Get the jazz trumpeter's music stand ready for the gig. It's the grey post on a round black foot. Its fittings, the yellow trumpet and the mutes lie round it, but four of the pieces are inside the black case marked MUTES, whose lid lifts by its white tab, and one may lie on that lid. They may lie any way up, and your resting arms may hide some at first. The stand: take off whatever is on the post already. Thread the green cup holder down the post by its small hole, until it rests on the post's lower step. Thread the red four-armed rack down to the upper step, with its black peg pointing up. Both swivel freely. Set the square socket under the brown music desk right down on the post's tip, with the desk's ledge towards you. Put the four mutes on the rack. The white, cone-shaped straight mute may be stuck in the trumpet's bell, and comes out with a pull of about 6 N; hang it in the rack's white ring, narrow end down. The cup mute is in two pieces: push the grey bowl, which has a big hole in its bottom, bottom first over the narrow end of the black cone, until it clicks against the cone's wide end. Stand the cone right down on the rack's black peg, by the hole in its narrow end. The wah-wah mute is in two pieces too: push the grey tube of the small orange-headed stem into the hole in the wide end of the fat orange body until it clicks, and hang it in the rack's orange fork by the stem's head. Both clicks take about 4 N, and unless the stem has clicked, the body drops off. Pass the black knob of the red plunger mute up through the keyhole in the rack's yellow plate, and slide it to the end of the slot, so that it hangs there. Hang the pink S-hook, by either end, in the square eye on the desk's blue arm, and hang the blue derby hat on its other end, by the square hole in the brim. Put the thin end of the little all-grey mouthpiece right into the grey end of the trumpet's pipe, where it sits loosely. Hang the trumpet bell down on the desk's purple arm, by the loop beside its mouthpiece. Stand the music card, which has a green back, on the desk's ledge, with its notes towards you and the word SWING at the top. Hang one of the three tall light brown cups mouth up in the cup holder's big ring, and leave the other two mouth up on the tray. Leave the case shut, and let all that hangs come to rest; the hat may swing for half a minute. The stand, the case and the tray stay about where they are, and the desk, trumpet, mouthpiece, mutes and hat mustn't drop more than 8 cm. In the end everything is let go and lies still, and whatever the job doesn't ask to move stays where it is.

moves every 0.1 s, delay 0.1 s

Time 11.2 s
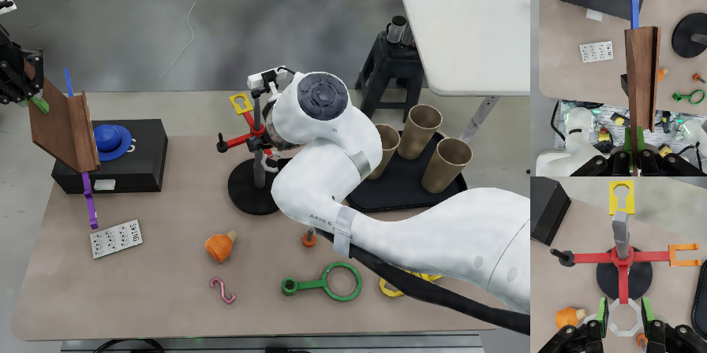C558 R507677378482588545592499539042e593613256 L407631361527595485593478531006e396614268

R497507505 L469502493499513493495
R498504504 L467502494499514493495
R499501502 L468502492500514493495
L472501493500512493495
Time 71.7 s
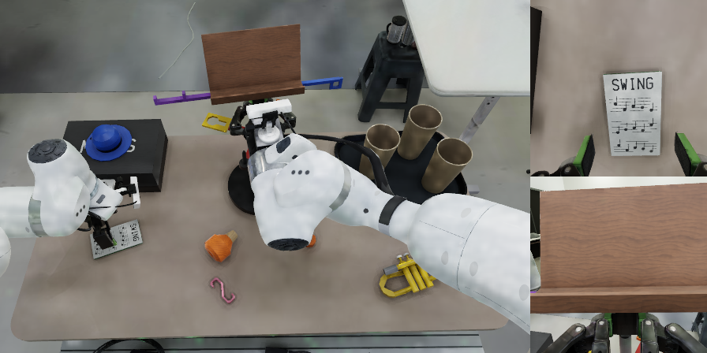C558 R499657396486501599599500514027e590614261 L402739355500600499535499406087e402611254

R500507499
R501507500
R501504500
R501501499
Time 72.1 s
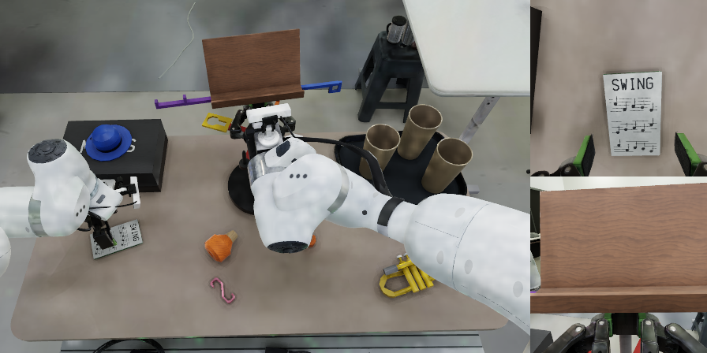C558 R499659396486501599599500514027e589614262 L402739355500600499535499406087e402611254

R500501499
hold
R501501499500500500518
R501501499500500500518
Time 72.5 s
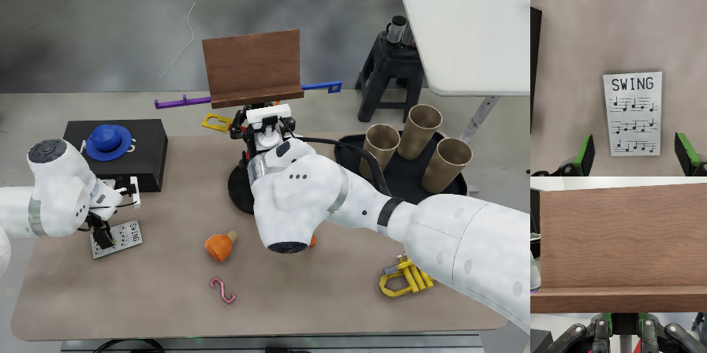C558 R499659396486501599599500514027e589614262 L402739355500600499535499406087e402611254

R501501499500500500518
R500501499500500500511
hold
hold
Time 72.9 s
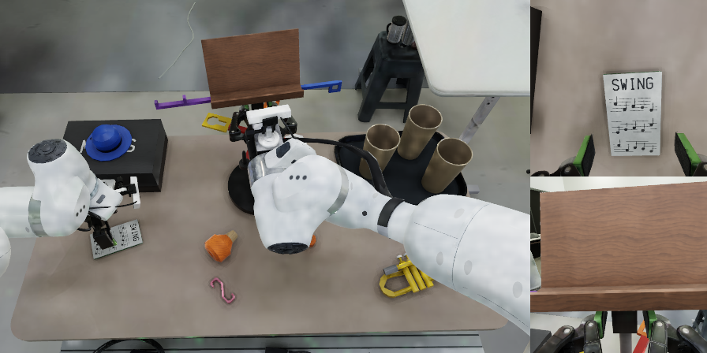C558 R499660396486501599599500514045e589614262 L402739355500600499535499406087e402611254

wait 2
L500510500500501500500
L501518499
L501520499
L501509500
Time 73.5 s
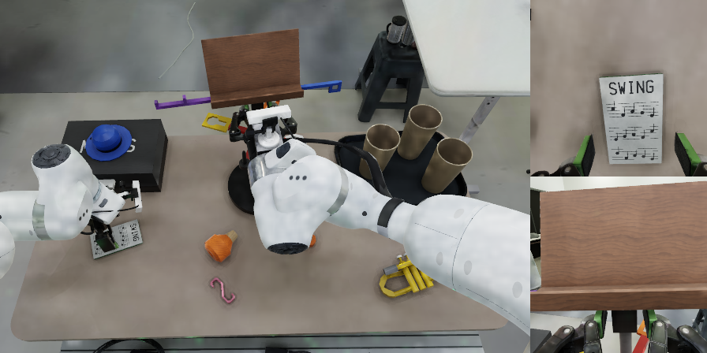C558 R499660396486501599599500514045e589614262 L403744355500600499534499406087e402611257

L500505500
L500507500
L500510500
L500508501
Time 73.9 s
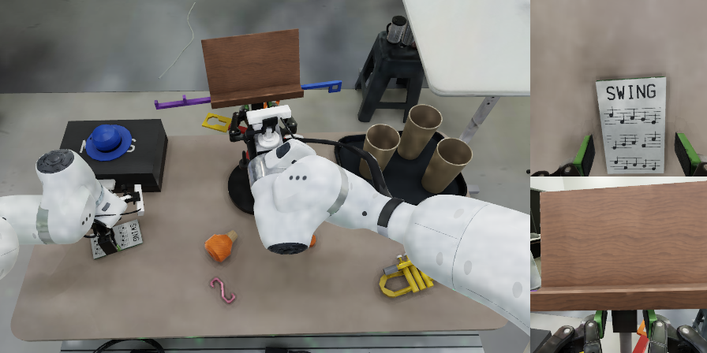C558 R499660396486501599599500514045e589614262 L403747355500600499534499406087e401612259

L500504500
L500504500
L500506500
L500508500
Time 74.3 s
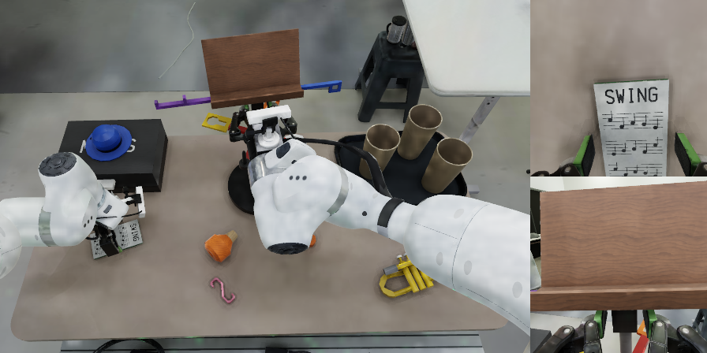C558 R499660396486501599599500514045e589614262 L403749355500600499534499406087e401612261

L500504500
hold
L500499500500500501460
L500499500500500501460
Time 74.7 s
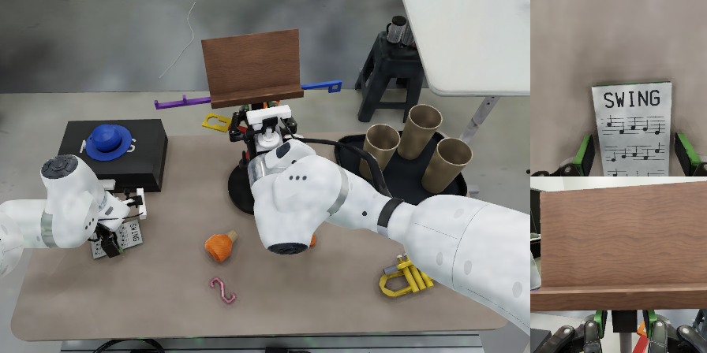C558 R499660396486501599599500514045e589614262 L403751355500600500534500406086e400612263

L500499500500500500460
L500499500500500500460
L500500500500500500460
L500500500500500500460
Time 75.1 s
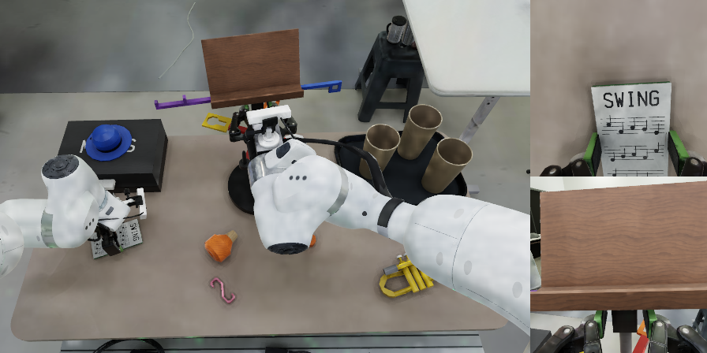C558 R499660396486501599599500514045e589614261 L403751355499600500534500406074e401612262

hold
R502500490 L500490500
R504500480 L500479500
R507499474 L502468500
R508498475 L504465500500499500490
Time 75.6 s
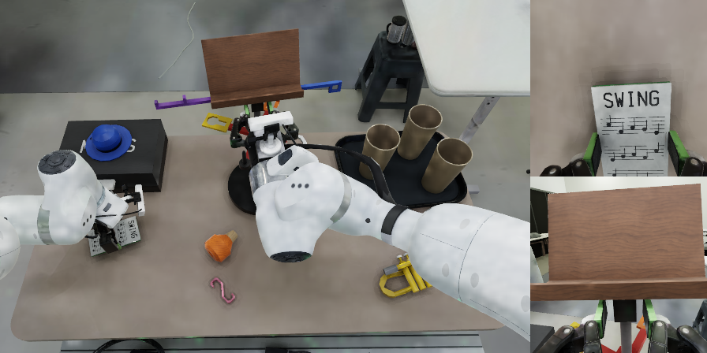C558 R500660390485501599599500515045e591613257 L403745355499600500534500406074e401611258

R507500480 L505470501
R511498486 L508471501501497500490
R516496490 L510470502502495499490
R519495491 L512467502502496499490
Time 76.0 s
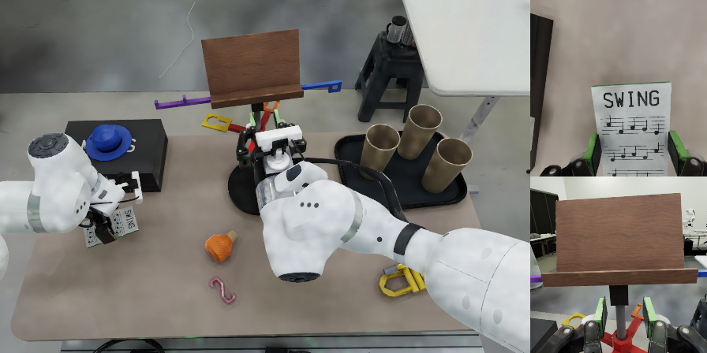C558 R504659383486501599599500514045e594612249 L405732356499600501537502407074e403611250

R513497494 L508478501
R513497495 L508480502501497500490
R515497496 L510475504501495500490
R520495493 L513465503502496500490
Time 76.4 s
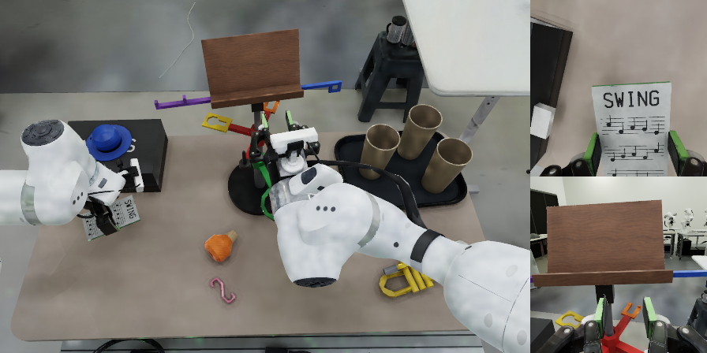C558 R510657380486501599599500514045e597612243 L409721357499600504542504409074e404611244

R513496494 L509476501
R513497496 L508481502501497500490
R516496498 L510476504501495500490
R521494496 L514464504502496500490
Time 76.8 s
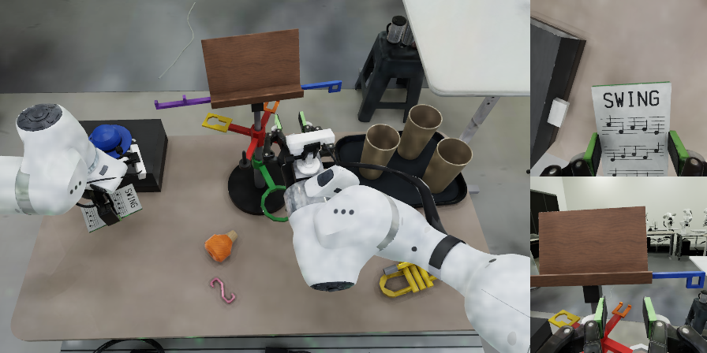C558 R517655378486501599599500514045e600612238 L413710358499600506546506411074e405611239

R513496496 L508476501
R512498497 L508481502501497500490
R515497499 L511477505502495500490
R521494498 L514465505502495500490
